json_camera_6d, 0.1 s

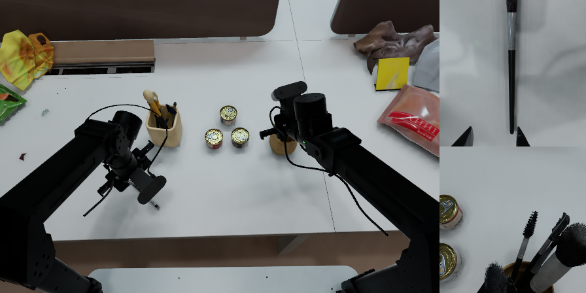R 162 -75 829, -22 -33 92, 95 -27 13, 11. L -224 82 838, 1 42 91, -67 68 -31, 29. Camera 849, 0 -45 -89
{"right": {"position": [0.162, -0.075, 0.829], "rotation": [-0.209, -0.902, -0.376, 0.953, -0.274, 0.128], "gripper": 0.011}, "left": {"position": [-0.224, 0.082, 0.838], "rotation": [0.745, 0.601, -0.289, -0.666, 0.680, -0.305], "gripper": 0.029}}

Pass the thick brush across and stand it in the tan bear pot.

{"right": {"position": [0.164, -0.078, 0.837], "rotation": [-0.216, -0.904, -0.368, 0.958, -0.270, 0.100], "gripper": 0.007}, "left": {"position": [-0.227, 0.091, 0.837], "rotation": [0.751, 0.586, -0.305, -0.660, 0.668, -0.342], "gripper": 0.030}}
